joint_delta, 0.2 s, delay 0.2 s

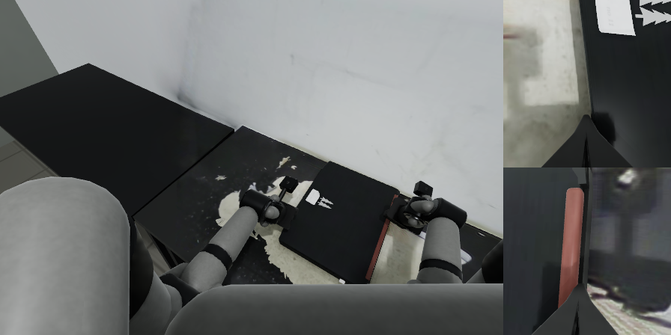R joints 7 4 32 -90 18 55 -6, 496 -388 19, 56 -5 -83, -49 -82 -28, 0. L joints 1 4 -29 -85 1 47 -18, 495 -58 19, 34 -51 -79, -62 -75 23, 0. Torso joints 720. Base. Camera 64 60 708, 68 0 -73, 0 -100 -1

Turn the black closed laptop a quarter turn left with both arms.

R497515479506497500477500 L528509498461516524522500
